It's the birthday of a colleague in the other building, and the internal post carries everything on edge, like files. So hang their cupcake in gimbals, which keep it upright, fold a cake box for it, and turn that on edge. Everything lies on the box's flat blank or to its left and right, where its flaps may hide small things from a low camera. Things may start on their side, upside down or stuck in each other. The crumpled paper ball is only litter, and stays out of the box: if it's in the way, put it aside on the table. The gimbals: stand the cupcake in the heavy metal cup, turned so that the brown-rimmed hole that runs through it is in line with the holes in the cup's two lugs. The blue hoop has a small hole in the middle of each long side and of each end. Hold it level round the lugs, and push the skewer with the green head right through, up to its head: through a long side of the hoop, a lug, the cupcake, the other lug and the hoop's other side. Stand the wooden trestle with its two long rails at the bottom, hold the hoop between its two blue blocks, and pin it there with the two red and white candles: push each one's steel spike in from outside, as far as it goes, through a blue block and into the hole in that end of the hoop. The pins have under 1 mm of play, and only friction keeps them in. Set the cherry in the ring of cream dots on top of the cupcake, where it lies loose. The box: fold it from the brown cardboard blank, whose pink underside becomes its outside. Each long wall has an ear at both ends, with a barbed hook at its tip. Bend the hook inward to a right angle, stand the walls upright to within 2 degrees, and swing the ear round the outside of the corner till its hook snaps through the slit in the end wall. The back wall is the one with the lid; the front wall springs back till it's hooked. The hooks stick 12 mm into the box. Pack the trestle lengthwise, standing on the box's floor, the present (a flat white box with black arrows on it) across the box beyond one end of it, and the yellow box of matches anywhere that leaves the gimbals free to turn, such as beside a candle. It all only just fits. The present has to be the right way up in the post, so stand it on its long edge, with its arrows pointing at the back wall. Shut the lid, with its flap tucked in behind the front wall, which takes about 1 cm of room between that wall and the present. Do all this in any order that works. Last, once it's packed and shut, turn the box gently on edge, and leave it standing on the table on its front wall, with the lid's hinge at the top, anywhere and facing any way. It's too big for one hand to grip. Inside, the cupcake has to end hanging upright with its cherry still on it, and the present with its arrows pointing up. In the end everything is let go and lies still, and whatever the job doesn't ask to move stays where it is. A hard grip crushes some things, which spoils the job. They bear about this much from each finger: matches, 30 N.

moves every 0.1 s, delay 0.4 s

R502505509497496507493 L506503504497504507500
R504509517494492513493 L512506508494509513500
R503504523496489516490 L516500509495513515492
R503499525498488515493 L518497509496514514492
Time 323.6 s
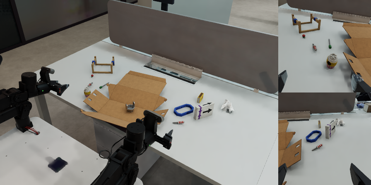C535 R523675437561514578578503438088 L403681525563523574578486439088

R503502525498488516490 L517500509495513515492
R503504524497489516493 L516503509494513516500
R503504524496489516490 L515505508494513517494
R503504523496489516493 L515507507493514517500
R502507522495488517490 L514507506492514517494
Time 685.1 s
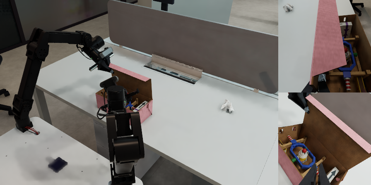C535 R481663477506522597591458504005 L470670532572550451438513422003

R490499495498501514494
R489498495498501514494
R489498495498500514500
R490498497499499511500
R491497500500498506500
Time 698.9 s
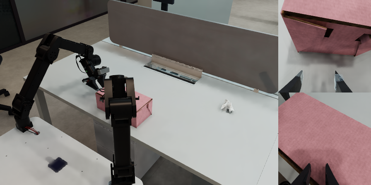C535 R478685493499563577600502499021 L452701536550565443440478423044

R528480501505475501500
R529483501505475501500
R530486500505475501500
R530493498505475500500
R531499497505476500500
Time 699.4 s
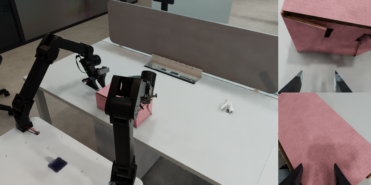C535 R495682488469568566595514529043 L452701536550565443440478423044

R527509498505478500500
R523515499506481499500
R520516501507484499500
R514505505508490498500
R512504507508493497500
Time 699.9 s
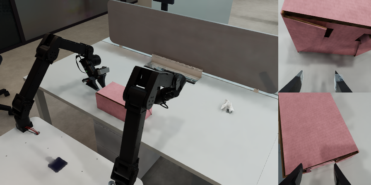C535 R509685484444568547578525558043 L452701536550565443440478423044

R512505509508494497500
R512509509507495497500
R512506508507496497500
R512503509508497496500
R511502509507497496500
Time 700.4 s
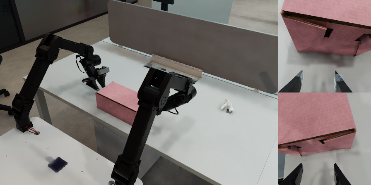C535 R515693481434566536566528570043 L452701536550565443440478423044

R511502509507497496500
R510502509507497496500
R511502508507498496500
R511502508506498496500
R510499509506498496500
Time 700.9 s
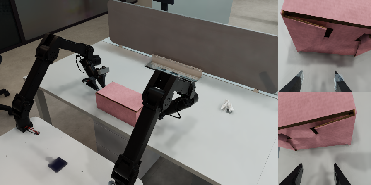C535 R517699481431565532562529573043 L452701536550565443440478423044

R509497509506499495500
R508495509507499495500
R508496509507500495500
R508495509507500495500
R509495510507500495500
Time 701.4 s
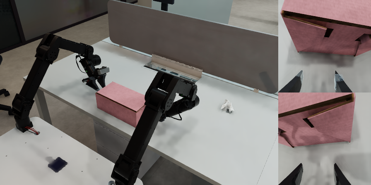C535 R518702481429564530559530575043 L452701536550565443440478423044

R507494508505500496500
R504496505504500497500
R502498502
hold
hold
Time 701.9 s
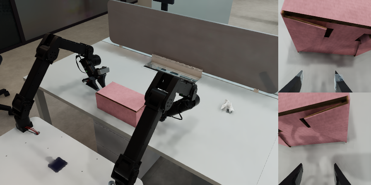C535 R519702482431565532560527576043 L452701536550565443440478423044

hold
R493506505 L506506495
R487511509 L512512490
R488509508 L511510491
R489507509 L511508494
R491507508 L510507495
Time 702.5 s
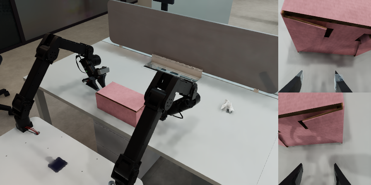C535 R520701483433566534560522577043 L452702536549565443440478423044

R490507508 L509508495
R490506507 L509506494
R492503506 L508502496
R494501506 L507500496
R493500506 L506499496
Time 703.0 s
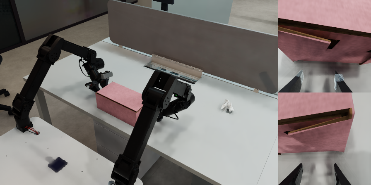C535 R515706486433566534560522577043 L456706532548566443440477423044

R493499506 L507499495
R493499505 L507498496
R493499505 L507497496
R494499504 L506497497
R493498504 L506497497
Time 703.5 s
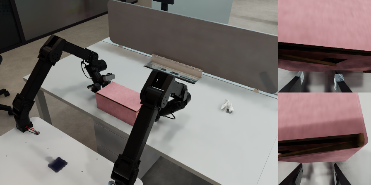C535 R512707488433567534560521577043 L459708529548566443440477423044

R493498504 L506496497
R493498503 L506496497
R493498504 L506496497
R493498504 L506496497
R494498503 L506496497
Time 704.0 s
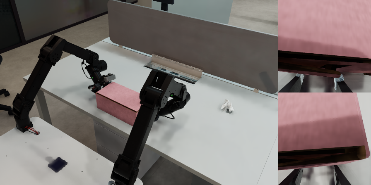C535 R512707488434567534561522576043 L459708529548567443441476423044

R494498503 L505496497
R494498503 L505497497499500497500
R494498503 L505496497498500497500
R494498503 L505496497498500498500
R494498503 L505496497498500498500
R494498503 L505496497498500498500
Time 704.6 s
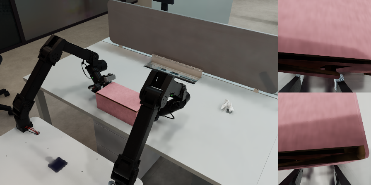C535 R512707488434567534561523576043 L459708529548567443441477423044

R495497504503499501500 L506495497499500496500
R495495505504499500500 L506493498501501495500
R496493506505499499500 L507492499503501494500
R497492507507499499500 L508490500503501494500
R498490508508500499500 L508489501504500493500
R498488509509500498500 L508487501503500492500
R499486511509500498500 L509485502504500492500
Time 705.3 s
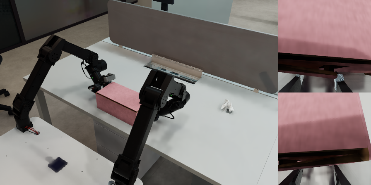C535 R512707488435568534561521576043 L459708529549568445441479422044

R500485512510499498500 L509485502504500492500
R500485512510499498500 L509485503504501492500
R500484512511499498500 L510485503504501491500
R501484513512499498500 L510484503505501491500
R501484513512499497500 L511483505506501490500
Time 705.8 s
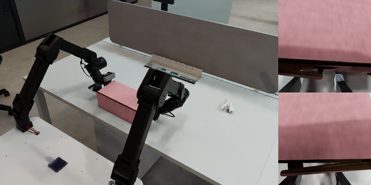C535 R513706490440570539563510577043 L461706532553570452440491421044

R502483514512498497500 L512483505506501490500
R503483515513498496500 L512484506506501490500
R503483515513498496500 L512484506507502490500
R503483516514498495500 L512484506507502489500
R503483516514498495500 L512483506508502489500
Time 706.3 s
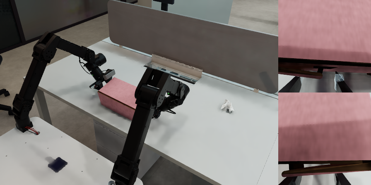C535 R516703493446570546563497578043 L464703535558570459439504420044

R503483515514498495500 L512483506508502489500
R503483515514498495500 L512483506509502489500
R502484515515497494500 L512483506509502488500
R502484514515497493500 L511484505509502488500
R501483513515497493500 L510484504510503488500
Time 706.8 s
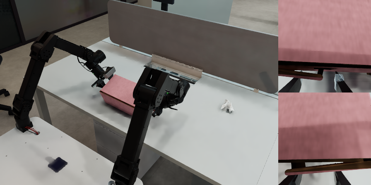C535 R519700498453569555562480576043 L467700539566568468441521422044

R500483511515497493500 L509484502510503488500
R499483510516497492500 L508484501511503488500
R497484507516497492500 L505485497511503489500
R495485504515497492500 L503485495511503489500
R493486502515497491500 L502487493512503489500
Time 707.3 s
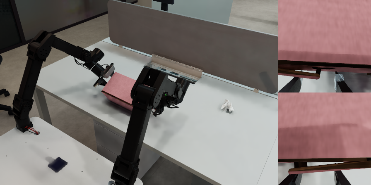C535 R522696501461564566558461572043 L470696543574564479445541427044

R493486501515497491500 L501487492512503489500
R492487500515497491500 L501488492512502489500
R492488500515497491500 L501489491512503489500
R491489499514498490500 L500490490512503489500
R491489498514498491500 L500490489512503490500
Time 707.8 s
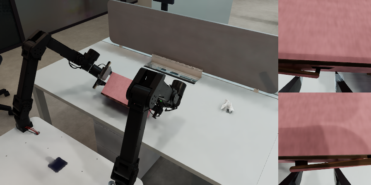C535 R521693500468556576551443564043 L469693542582556488451558435044

R490491497514497491500 L499491489512503490500
R489492496513497491500 L499492488511503491500
R489493496512497492500 L498493487511503491500
R489494496512497492500 L498495487511503491500
R488495495511497492500 L498495486510503491500
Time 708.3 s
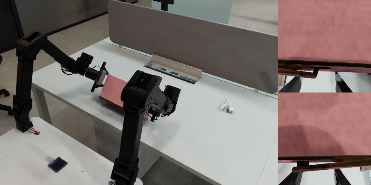C535 R519691497475546585543426552043 L467691539589546497460574446044

R488495495511497492500 L498496486509503492500
R488497495510497493500 L498497486509503493500
R488497494510496493500 L498498486509504493500
R488498494509496494500 L498499486508504493500
R488499495509497494500 L498499486507504493500
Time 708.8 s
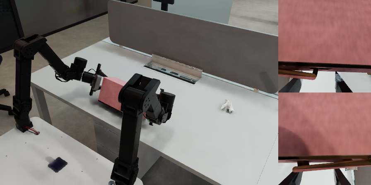C535 R516690494481535592532414539043 L464689535594535504470586460044

R489499495509497494500 L498500486507504494500
R489500496508497494500 L498500486507504494500
R489500496507497495500 L499500487506504495500
R489500496507497495500 L499501488506503495500
R489500496507496495500 L499501488506503495500
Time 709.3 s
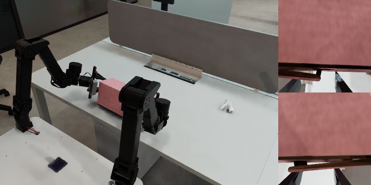C535 R513690491483525595524407529043 L462689532596526508478593471044

R490500497506496495500 L500500489505503495500
R490500497505496496500 L500501489504504496500
R489500496505496496500 L500501488504504497500
R489503497504496498500 L500504489503504498500
R490506498502496499500 L501507491501504499500
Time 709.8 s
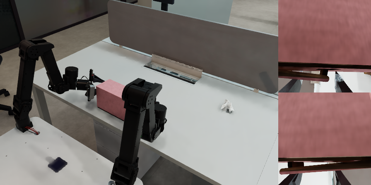C535 R511691488486517598515403519043 L459689529598517511485597481044

R490505499500495500500 L501507491499504500500
R489506498499495500500 L500507490498504501500
R488506496499495501500 L499507488498505502500
R487506495499495501500 L498508487498505502500
R487506494499495501500 L498508487498505502500
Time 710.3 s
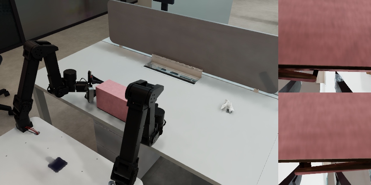C535 R511691487487511599511401513043 L459689528599511512490599487044

R488505496499495501500 L499507488498504501500
R489505498499495501500 L500506490498504501500
R490504499499495501500 L501505491498504501500
R490504499499496501500 L501505491498504501500
R490504499499496501500 L501505491498504501500
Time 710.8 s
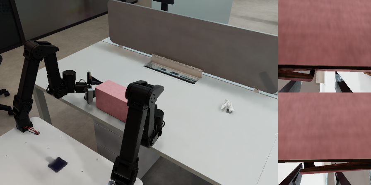C535 R510691486487511598511401513043 L458690527599512511490599487044

R490504499499495501500 L501505491498505501500
R490504499499495501500 L501505491498504501500
R490504499499495501500 L501505491497504501500
R491504499499495501500 L501505492497504501500
R490504499499495501500 L501505492497504502500
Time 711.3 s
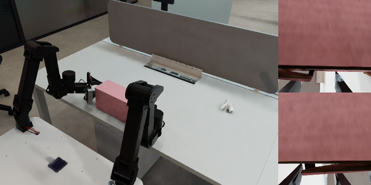C535 R510692486487511599511401513043 L457690527599511512490599488044

R490504499499495501500 L501505491497504502500
R490504499499495501500 L501505491498504502500
R490504499499495501500 L501505491498504501500
R491504499499495501500 L501505492498504501500
R494503498498495501500 L500504495498504501500
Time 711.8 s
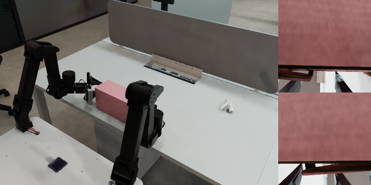C535 R510692486487511599510401512043 L457690527599511512490599488044

R497501498498495501500 L499502498498504502500
R499501497499495501500 L498501500498505502500
R503499497500496500500 L496500503498503501500
R512495491 L487496510
R521492484 L478491518
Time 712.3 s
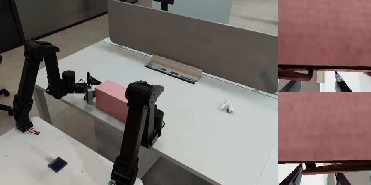C535 R510692486487512598511401513043 L457690527599511511490599488044

R531481475500503499500 L466482526501496501500
R537475468499506499500 L458474530502493501500
R533467463499506498500 L454467527502493501500
R529465461499505499500 L453464522501493502500
R520479476498504500500 L470478517501494502500
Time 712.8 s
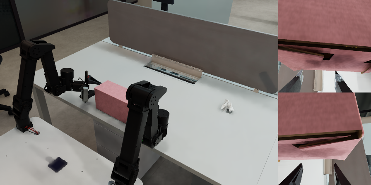C535 R511689481477512597512402514043 L453688526599512500488598485044

R514496491498505500500 L486496514500493502500
R512504498498506500500 L494504514500492502500
R513501499500506498500 L494502516501492502500
R512501499500506498500 L495501516501492502500
R512501499500506498500 L495501516502492501500
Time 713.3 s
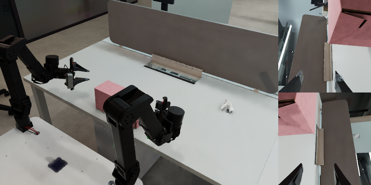C535 R520674467477511597511402514043 L437673531599511500489598486044

R511501500500505498500 L496500513502493501500
R507500500500503499500 L497500509502496500500
R504500500 L498500505
R503499500 L500500502
R502499500
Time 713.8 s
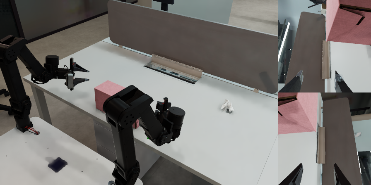C535 R521675467480512597511402514043 L437674533599513504488598485044

hold
hold
hold
hold
hold
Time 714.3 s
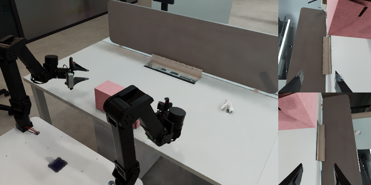C535 R522675467482512598511402514043 L436674535599513507488598486044

hold
hold
hold
hold
hold
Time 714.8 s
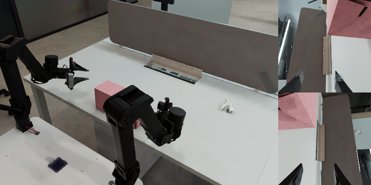C535 R522675467482512598511402514043 L436674535599512507489598486044

hold
hold
hold
hold
hold
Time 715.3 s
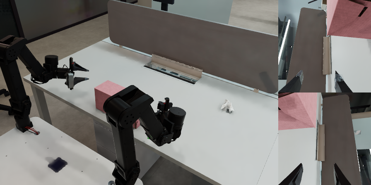C535 R522675467482512598511402514043 L436674535599512507489598486044

done
